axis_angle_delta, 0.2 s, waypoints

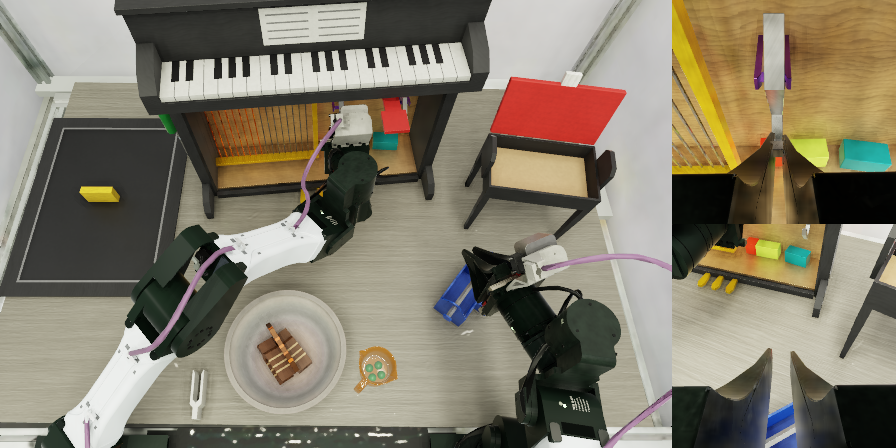R 272 -258 181, 91 40 -11, 40 -92 0, 16. L 538 -64 122, 99 10 -3, 10 -99 0, 8. Camera 12 -44 826, 43 -2 -90, 0 -100 2

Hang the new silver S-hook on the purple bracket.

right position: 0.0 0.0 0.0; gripper: 1.6
left position: 0.8 0.3 -0.2; rotation: 0.40 0.30 -0.86 0.4; gripper: 0.0
